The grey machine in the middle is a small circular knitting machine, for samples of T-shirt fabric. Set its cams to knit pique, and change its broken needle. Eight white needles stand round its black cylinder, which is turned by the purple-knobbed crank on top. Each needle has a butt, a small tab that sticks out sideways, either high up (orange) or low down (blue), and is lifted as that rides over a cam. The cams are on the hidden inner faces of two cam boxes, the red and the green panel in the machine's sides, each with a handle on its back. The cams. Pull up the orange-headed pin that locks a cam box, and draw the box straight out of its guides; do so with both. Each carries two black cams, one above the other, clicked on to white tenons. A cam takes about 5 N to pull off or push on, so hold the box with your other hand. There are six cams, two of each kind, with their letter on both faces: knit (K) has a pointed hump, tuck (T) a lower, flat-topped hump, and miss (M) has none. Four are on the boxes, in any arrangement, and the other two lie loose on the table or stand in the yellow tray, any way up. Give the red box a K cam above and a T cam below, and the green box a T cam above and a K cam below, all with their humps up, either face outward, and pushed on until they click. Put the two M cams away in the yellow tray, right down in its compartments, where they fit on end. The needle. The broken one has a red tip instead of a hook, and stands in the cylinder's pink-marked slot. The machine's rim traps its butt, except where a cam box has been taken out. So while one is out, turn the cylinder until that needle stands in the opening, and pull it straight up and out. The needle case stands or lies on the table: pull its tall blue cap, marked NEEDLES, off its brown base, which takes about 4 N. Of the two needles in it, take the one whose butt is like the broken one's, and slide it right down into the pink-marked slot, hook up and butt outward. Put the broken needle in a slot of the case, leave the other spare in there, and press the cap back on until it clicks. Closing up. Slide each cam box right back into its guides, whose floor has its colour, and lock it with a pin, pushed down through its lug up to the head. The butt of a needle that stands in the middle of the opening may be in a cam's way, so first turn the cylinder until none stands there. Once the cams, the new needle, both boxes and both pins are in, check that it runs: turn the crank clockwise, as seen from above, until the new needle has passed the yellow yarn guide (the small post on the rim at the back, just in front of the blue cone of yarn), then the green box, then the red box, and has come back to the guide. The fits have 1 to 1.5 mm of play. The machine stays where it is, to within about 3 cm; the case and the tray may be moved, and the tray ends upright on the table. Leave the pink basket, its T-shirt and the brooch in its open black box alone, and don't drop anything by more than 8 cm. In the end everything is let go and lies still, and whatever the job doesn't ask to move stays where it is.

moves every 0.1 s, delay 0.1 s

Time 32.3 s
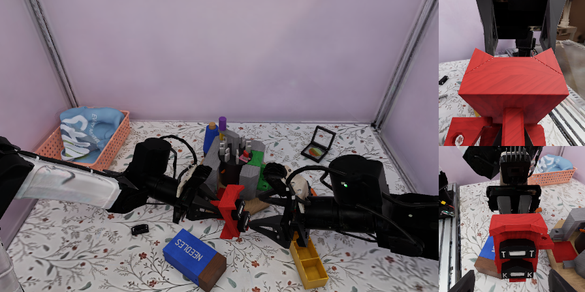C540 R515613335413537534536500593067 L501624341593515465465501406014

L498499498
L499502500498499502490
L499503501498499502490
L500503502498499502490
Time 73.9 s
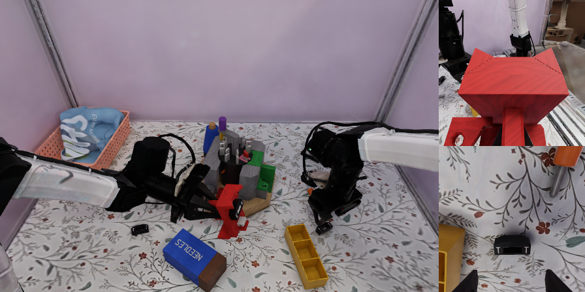C540 R567656360499600499590501544061 L500624341592515465465499407014

R498498502
R498498503
R498498502
R498498502
R498498502
R498498502
R499498502
R499498502
R499498502
R499498501
R499498501
R499498501
R498509505503500502500
R496519509505500503500
R497526507504500502500
R498531502
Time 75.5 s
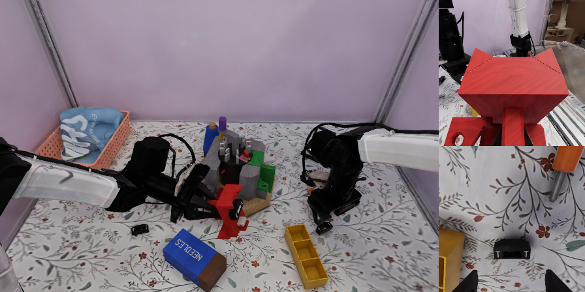C540 R566658361498600503590501544061 L500624341592515465465499407014

R501531497499500500500
R503533492496500498500
R504529491495500498500
R503523492495500498500
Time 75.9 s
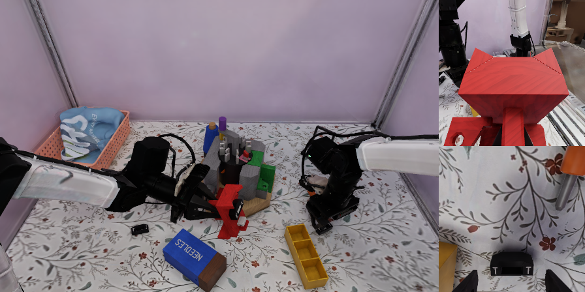C540 R567663361498600503590501544061 L500624341592515465465499407014

R503517494496500499500
R502514495497500499500
R502514495497500499500
R502514494496500499500
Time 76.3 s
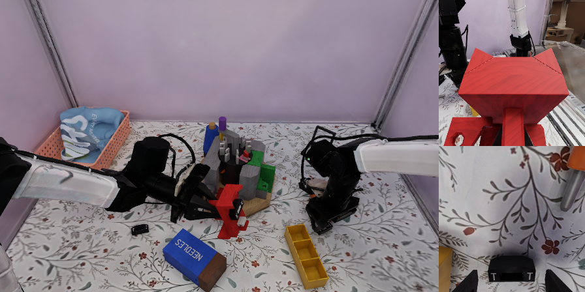C540 R567664361498600503590501544061 L500624341592515465465499407014

R503513494496500499500
R502509495
R500504498
hold
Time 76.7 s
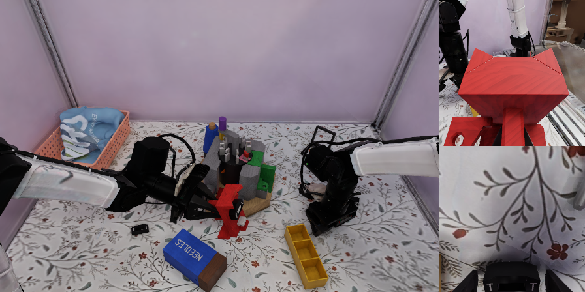C540 R567667359499600500590501544061 L500624341592515465465499407014

hold
hold
hold
R500500500500500500460
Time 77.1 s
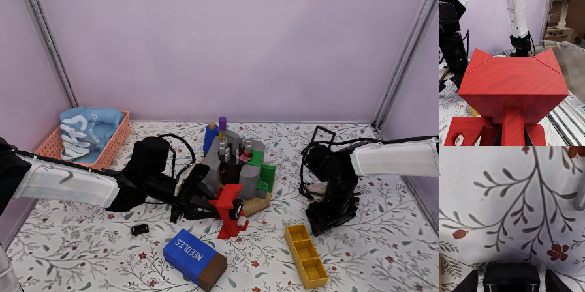C540 R567667359499600500590501544061 L500624341592515465465499407014

R500500500500500500460
R500499500500500500460
R500500500500500500460
R500499500500500500460
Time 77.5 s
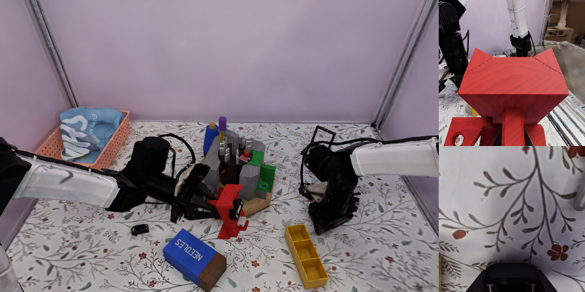C540 R567667359499600500590501544043 L500624341592515465465499407014

R500499500500500500460
R500479492499499501490
R499459484499498501490
R494440477505495507490
R489425474513492513490
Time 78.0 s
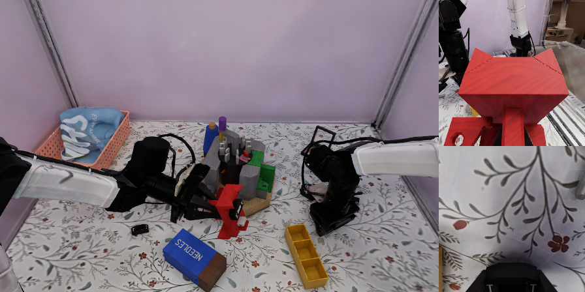C540 R568663356499600498590502544043 L500624341592515465465499407014

R477420472523487521490
R471427466527484524490
R457439471530480528490
R444443484534478531490
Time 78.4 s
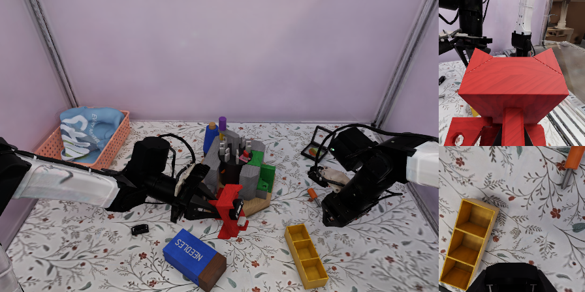C540 R561639347476594523582507556043 L500624341592515465465499407014

R432451498536476533490
R425455505536476534490
R425456503534476535490
R425452498534475536490
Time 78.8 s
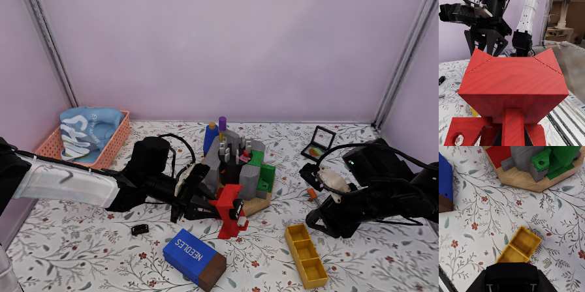C540 R544631343446575538565509575043 L500624341592515465465499407014

R433446488533476537490
R439441479532477537490
R448450481526481531490
R454461485520485524490
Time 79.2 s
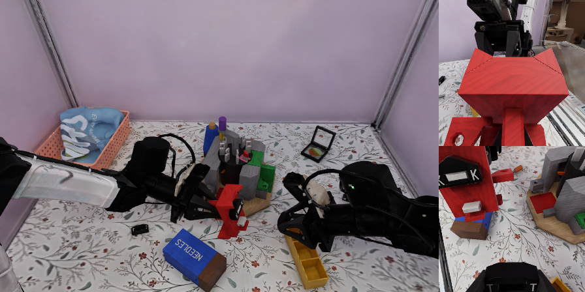C540 R529627338424553538547506588043 L500624341592515465465499407014

R461479495512490515490
R465495499507493508490
R476496501505496506490
R484488501505497507490
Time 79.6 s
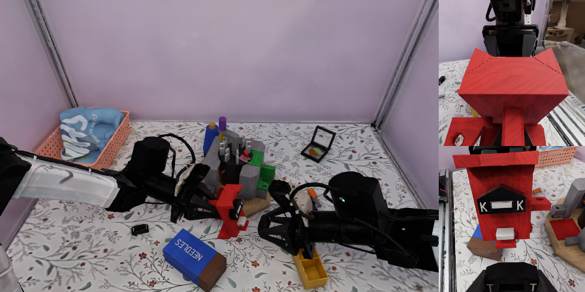C540 R519629335416545532537504593043 L500624341592515465465499407014

R490477501507498509490
R492476501507499509490
R493479501506499507490
R494480500506499507490
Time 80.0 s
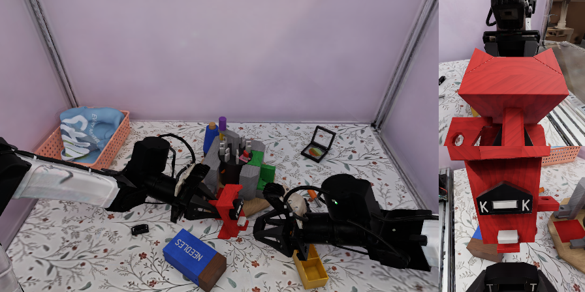C540 R517628336415542532537503593043 L500624341592515465465499407014

R495482500505499506490
R496485501504499505490
R498489501503500503490
R499494501
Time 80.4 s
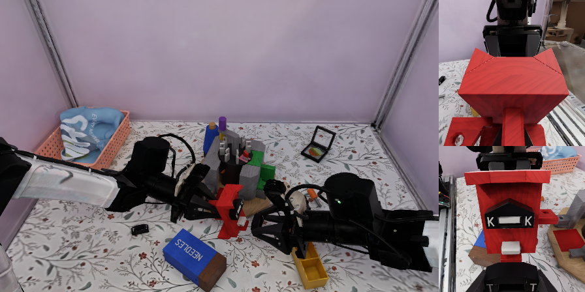C540 R516624336413537533536502593043 L500624341592515465465499407014

R500497500
hold
hold
hold
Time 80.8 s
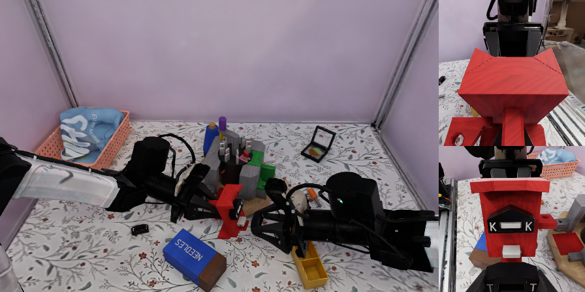C540 R516623336413536533536501593043 L500624341592515465465499407014

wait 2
R497502502
R494503504
R491505505499500498490
R488506505
R489505505
R492504504
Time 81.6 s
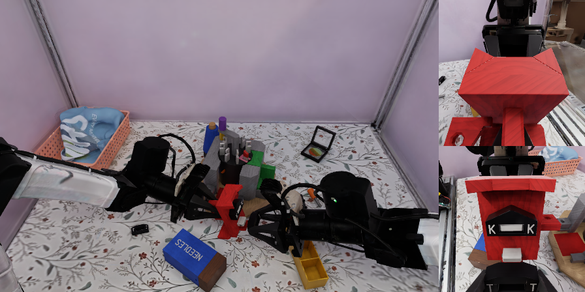C540 R514625336413539532535501594043 L500624341592515465465499407014

R494501504
R495498504
R495498504
R495498504
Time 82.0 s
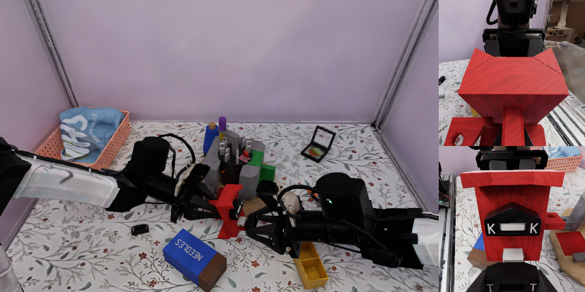C540 R514626336414539532535501594043 L500624341592515465465499407014

R495499504
R496499503
R497499502
R498499501
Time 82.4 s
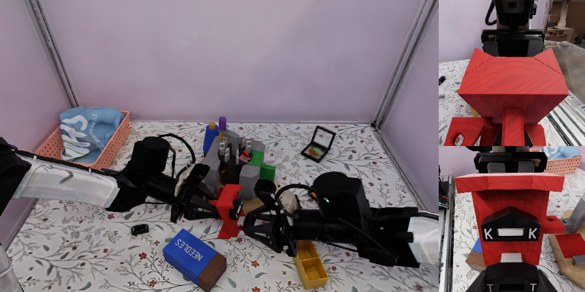C540 R512625337414538532535501593043 L500624341592515465465499407014

R498499500
R499499500
R498500501
R498501501
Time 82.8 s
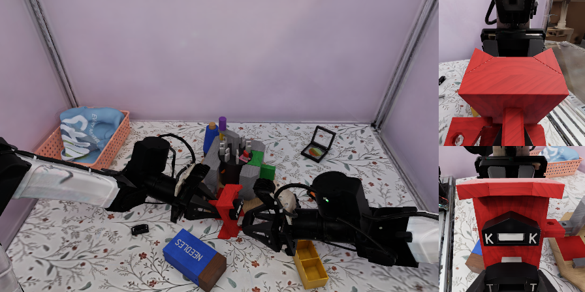C540 R512625337413538532535501594043 L500624341592515465465499407014

R497504501
R498504501
R498504500
R498503500
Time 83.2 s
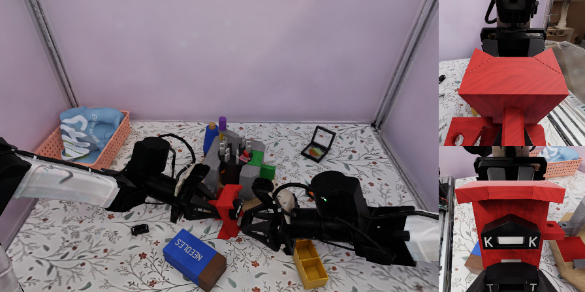C540 R511625338413538533535501593043 L500625341592516465465498406014

R499502500
R499502500
R499502499
R499502499
R499502499
R499502499
R510506494497499496490
R520510488495498493490
R532505484495498494490
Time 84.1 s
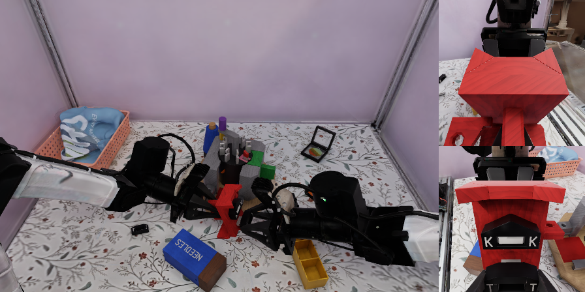C540 R511625338414538533536501593043 L500624341592516465465499406014

R541498481496499495490
R535489488500500500490
R526488496502502503490
R509505500
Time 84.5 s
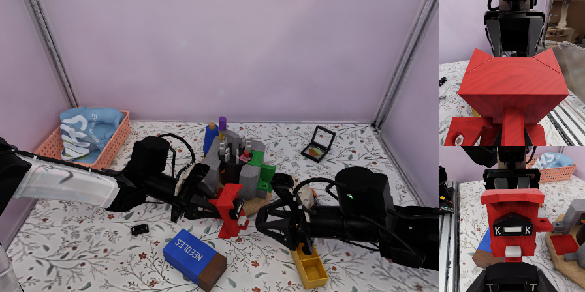C540 R519616335412533534536500593043 L501624341592515465465500406014

R498519501498500497490
R492528501496499495490
R489531502496499494490
R494522500497499496490
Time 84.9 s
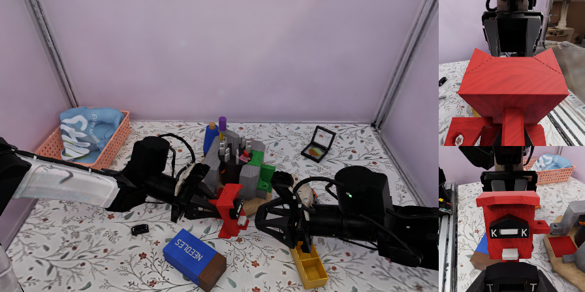C540 R517621336413537533536501593043 L501624341592515465465500406014

R498510499
R502501500
R503499499
R503501499
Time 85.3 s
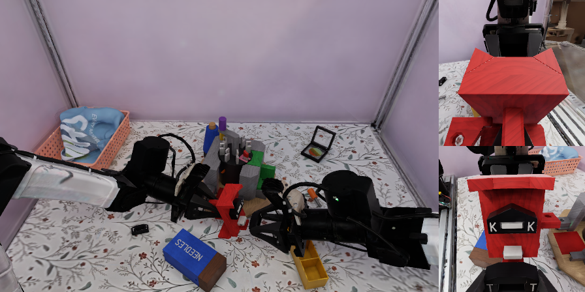C540 R515623336413538532535501594043 L501624341592515465465500406014

R504501499
R504501499
R504501499
R504502499
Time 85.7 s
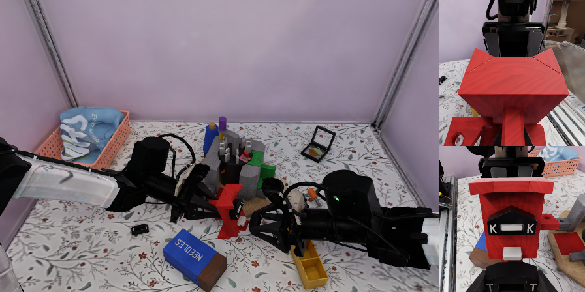C540 R515623336413538532535501594043 L501624341592516465465499406014

R503504499
R503506499
R502506500
R501504500
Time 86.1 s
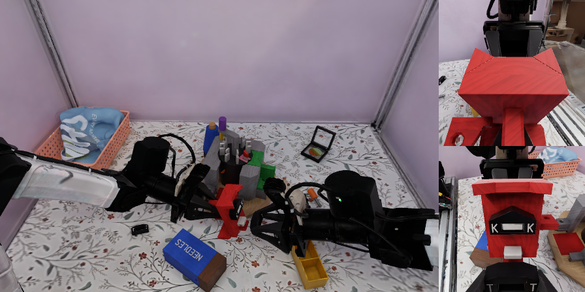C540 R516623335413538532535501594044 L501624341592516465465499406014

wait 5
R497501503
R493500505500501501490
R490502506
R488502506500501501490
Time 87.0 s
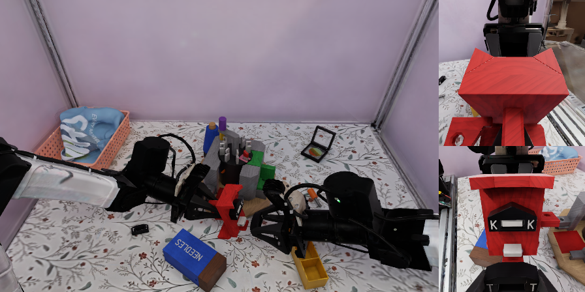C540 R516625336414539532536502593044 L501624341592516465465499406014

R489498505
R489494504501500502490
R490490503502499503490
R491489502502499503490
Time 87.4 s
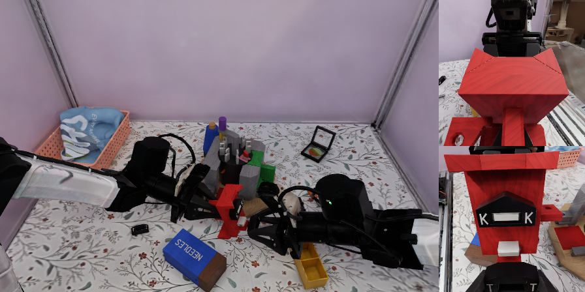C540 R515628337415542533537502593044 L501624341592516465465499406014

R491488502502499503490
R491487502502499503490
R491487502502499503490
R490487502502499503490
R491488502502499503490
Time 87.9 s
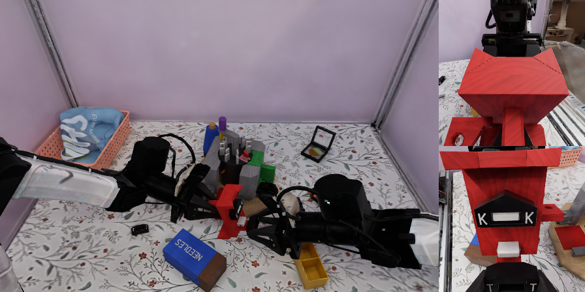C540 R514628337415541532536502593044 L501624341592516465465499406014

R494491502502500503490
R497495502
R498498502
R498500501
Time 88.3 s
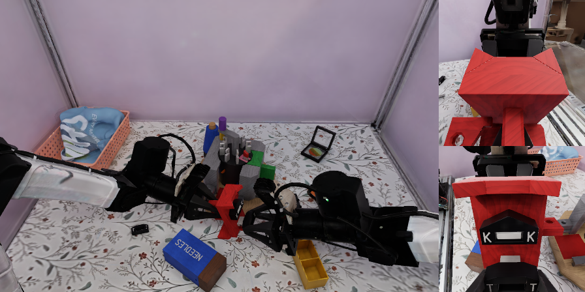C540 R512625337414538533536501593044 L501624341592516465465499406014

R497501501
R497501501
R497502501
R498501501
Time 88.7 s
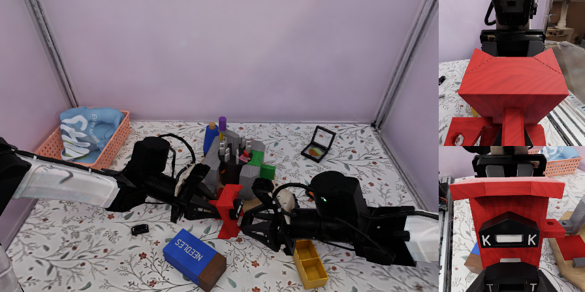C540 R511626338414538533536501593044 L501624341592516465465499406014

hold
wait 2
R497500502
R494500503
R494500504
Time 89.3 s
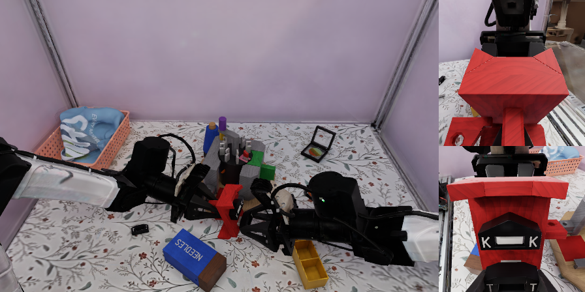C540 R510626338414538532536502593044 L500624341592516465465499406014

R494502503
R494503502
R495503502
R497502502
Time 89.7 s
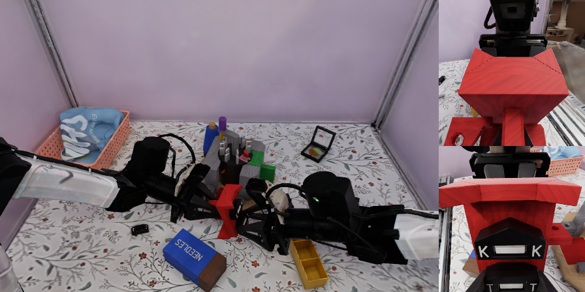C540 R508627339414539533536501593044 L500624341592516465465499406014

R498500501
hold
hold
hold
R499500500500499500518
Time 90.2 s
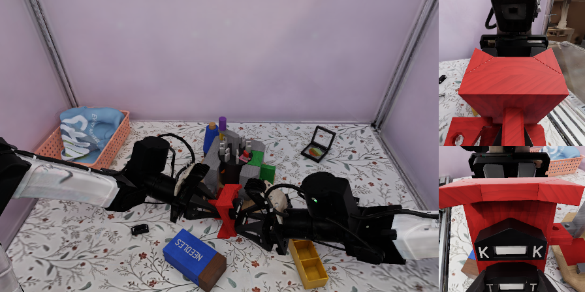C540 R508627339414538533536501593044 L500624341592516465465499406014

R499500500500499500518
R505501498499499498518
R511503494498498497500 L502500501
R518506489496498495500 L502499501
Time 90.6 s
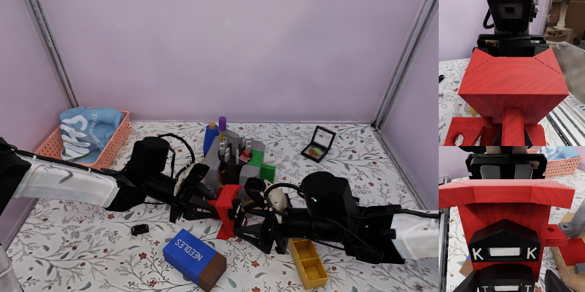C540 R508627339414538534537501593061 L500624341592516464464498407014

R526509485495497493500 L502499501
R532497485498498496500 L494507525495480510490
R538489487500500500500 L487514549489462520490
R532497490 L475512559486452523490
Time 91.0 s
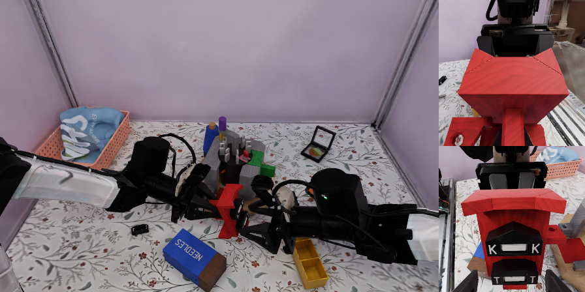C540 R513620337413536534536502593061 L501624344594519473473497404014

R523509492499500496500 L463510560485449522490
R513522494497499493500 L449513556486449519490
R511530495495499491500 L440517551486449517490
R511528495496499492500 L435521550487449515490
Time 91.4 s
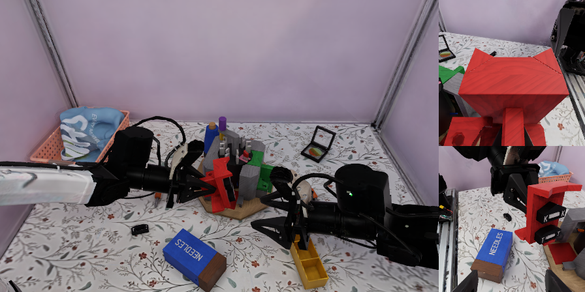C540 R516616336412531535537501593061 L491622359593533515519489403014

R511527495496499492500 L432520551488449513490
R509523496497499493500 L434519556490449511490
R506512498498499496500 L434520558492449510490
R503503499 L438523561493451509490
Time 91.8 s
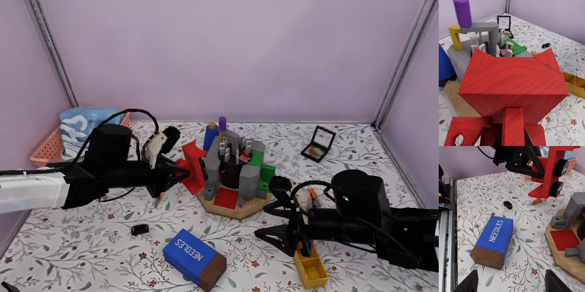C540 R519623335414539533537502593061 L475624374575543551561486422014

L441523562494452508490
R500498499 L445524566496454507490
R500497499 L449523571498455506490
R499496500 L447521569501455505490
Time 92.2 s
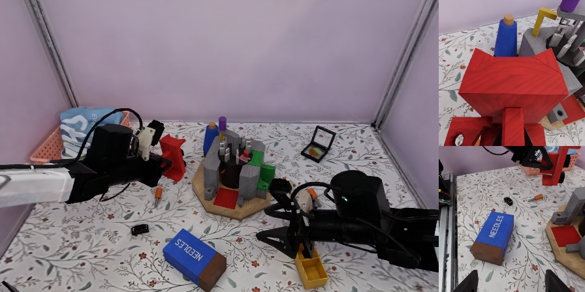C540 R519623335414540533536502593061 L462632389546553572587489453014

R499496500 L444519567504455504490
R499497500 L439517561507454503490
R499497500 L435516558510454504490
R499497500 L440516552511458503490
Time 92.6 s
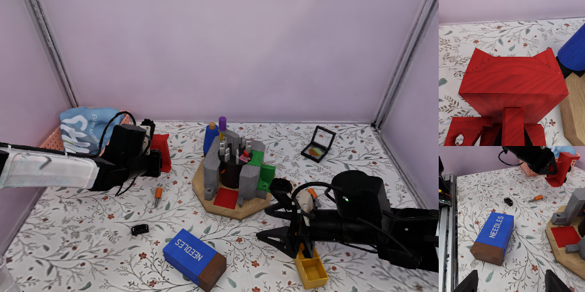C540 R519623335414539533536502593061 L449643406512555582599495488014

R499498500 L446518548511463503490
R499498500 L460520534508474502490
R499498501 L471521522506482502490
R500498501 L480515512505488501490
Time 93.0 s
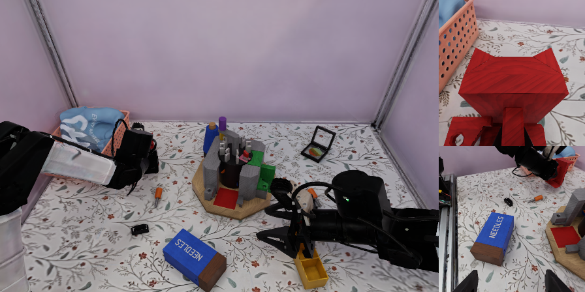C540 R519623335414539533536502593061 L440652415491553584599499511014

R500498501 L484510509505491501490
R499498501 L485509507504492501490
L485511504502493501490
L485511503501493502490
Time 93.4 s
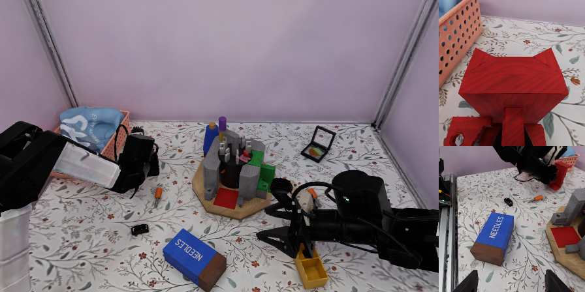C540 R519623335414539533536502593061 L439656417489551585599499514014

L484509502501493502490
L484507501501493502490
L484505502501493502490
L484505501501493502490
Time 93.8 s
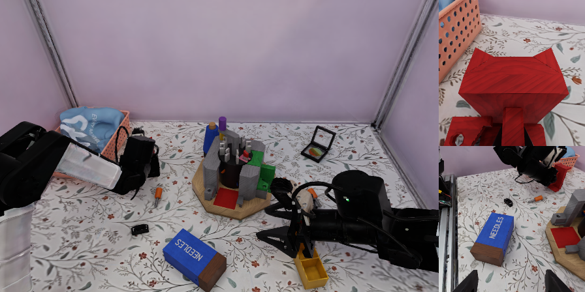C540 R519623335414539533536502593061 L439657417489551585599498514014

L484505501501493502490
L485505501500494502490
L489504500500496502490
L494503499
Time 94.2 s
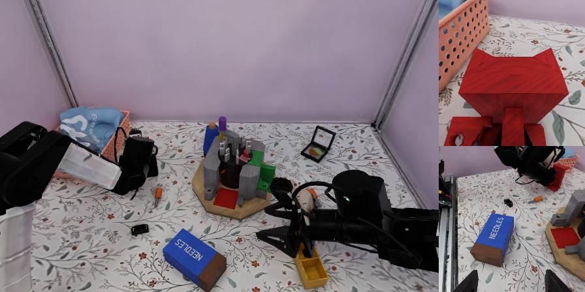C540 R519622335414539533536502593061 L435658418484550585598500519014

L499502499
L501502498
L501503498
L501503498
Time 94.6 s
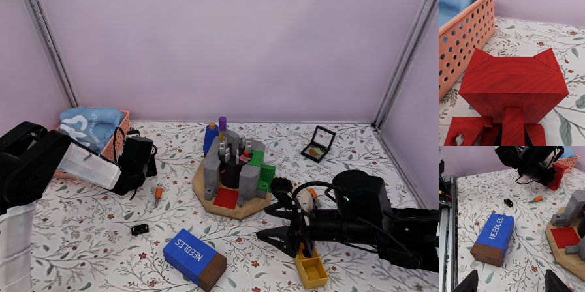C540 R519622335414539533536502593061 L435658418482550585598500520014

L501502498
L502501499
L502501499
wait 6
L500501500500500500521
L500500500500500500521
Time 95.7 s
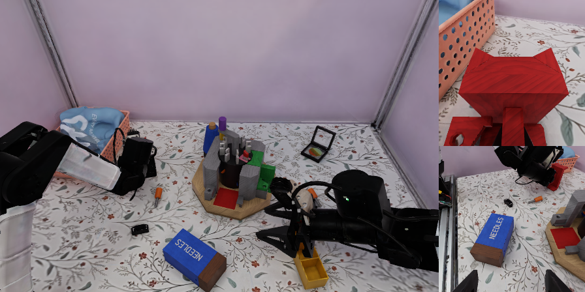C540 R519622335414539533536502593061 L434658417482550585598500520015

L503496482497501501519
L507493463494501502500
L517478452493510502500
L529458451494518500500
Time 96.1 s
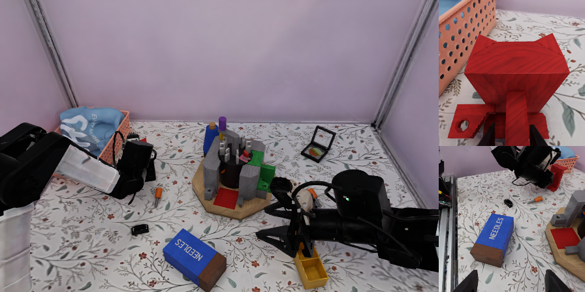C540 R519622335414539533536502593061 L436659410484553583598503517033

L537441460498526497500
L541438465499531497500
L550447472499535499500
L558457478499537500500
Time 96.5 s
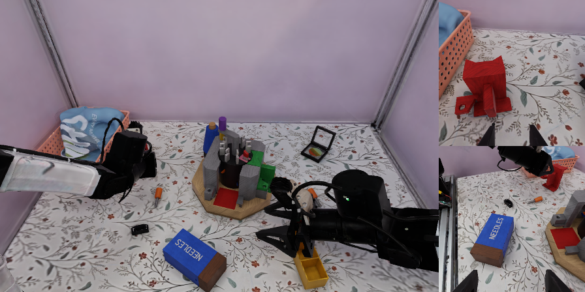C540 R519622335414539533536502593061 L447635401507548588600495494033

L566465484500539502500
L572460490503540501500
L573450489506540500500
L573447486508540499500
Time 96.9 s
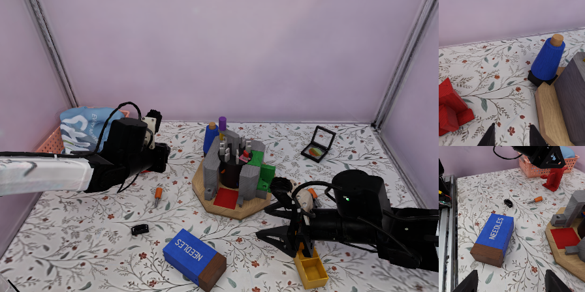C540 R519622335414539533536502593061 L465625398537545581592495461033

L568449485510536499500
L563451486511532499500
L555471498507524500500
L549487509504517501500
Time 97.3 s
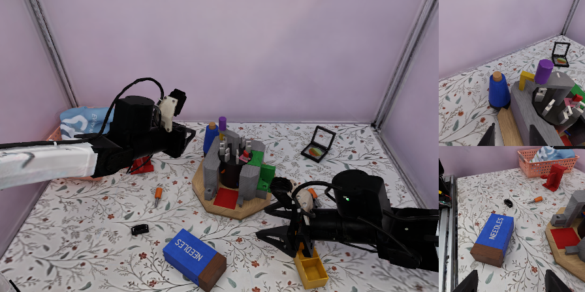C540 R519622335414539533536502593061 L483609396560534572577498437033

L533499510501511502500
L519504504499507502500
L510498497500505501500
L507490496501505500500
